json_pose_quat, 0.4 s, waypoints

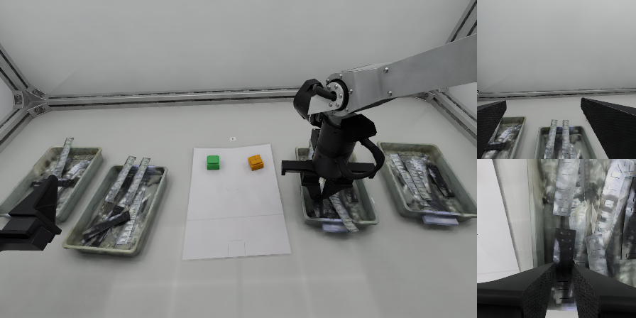R 309 -184 46, -3 -1 -100, -10 -99 1, 21. L 240 284 206, 100 -5 0, -5 -100 1, 88. Camera 35 -21 456, 69 0 -73, -3 -100 -3
{"right": {"position": [0.309, -0.184, 0.046], "rotation": [0.006, 0.999, -0.052, -0.014], "gripper": 0.021}, "left": {"position": [0.240, 0.284, 0.206], "rotation": [0.022, 0.706, -0.016, 0.708], "gripper": 0.088}}

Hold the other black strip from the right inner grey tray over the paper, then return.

{"right": {"position": [0.340, -0.079, 0.136], "rotation": [0.001, 0.999, -0.053, 0.000], "gripper": 0.010}, "left": {"rotation": [0.022, 0.705, -0.016, 0.709]}}
